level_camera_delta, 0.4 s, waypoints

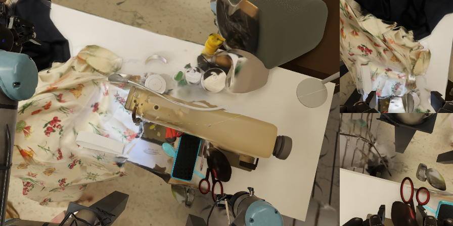R 200 933 -126, 1 100 3, -100 0 7, 52. L -345 700 243, 18 98 0, 26 -5 96, 88. Camera 1088, 0 99 15, 100 0 0

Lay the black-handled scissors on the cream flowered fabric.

R477611486497498500501 L440566591510592491500
